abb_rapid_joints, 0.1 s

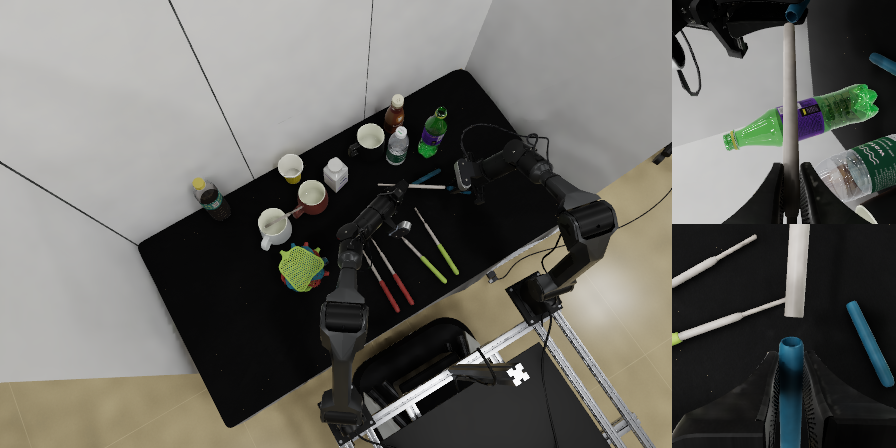R joints -10 100 -62 41 57 -104, 351 -252 133, 20 53 -82, 93 -36 0, 13. L joints -35 123 -82 62 -40 59, 411 -113 183, 34 -92 -22, 14 28 -95, 8. Camera 85 254 1362, 26 -13 -96, -49 -87 -1
T_ROB_R: MoveAbsJ [-9.8,100.4,-62.1,41.4,56.8,-103.7], vmax, fine, tool0;
T_ROB_R: g_MoveTo 12.6;
T_ROB_L: MoveAbsJ [-34.6,122.9,-82.1,62.4,-40.2,59.0], vmax, fine, tool0;
T_ROB_L: g_MoveTo 8.4;

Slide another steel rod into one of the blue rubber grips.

T_ROB_R: MoveAbsJ [-8.2,100.2,-62.7,41.1,56.0,-101.5], vmax, fine, tool0;
T_ROB_R: g_MoveTo 0.0;
T_ROB_L: g_MoveTo 0.0;
